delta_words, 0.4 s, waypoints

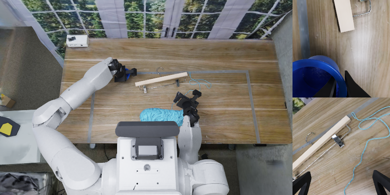R 241 1243 397, -2 63 77, 85 41 -32, 89. L -123 1302 530, 25 97 -1, 2 -1 -100, 12. Camera 1371, 1 95 30, 100 -1 0

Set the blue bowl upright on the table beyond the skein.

R close 1 L left 4 down 28 near 5 tipaway 1 cw 1 close 12
